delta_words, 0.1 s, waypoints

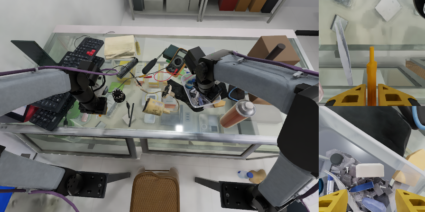R 199 519 306, 35 91 24, 65 -4 -76, 47. L -265 551 227, -2 100 -3, 100 1 -5, 8. Camera 585, -2 91 42, 100 2 0

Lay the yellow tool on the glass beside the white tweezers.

R right 8 down 12 away 9 tipaway 2 ccw 1 tipleft 1 open 1 L right 2 down 11 away 14 tipaway 3 tipright 1 close 4
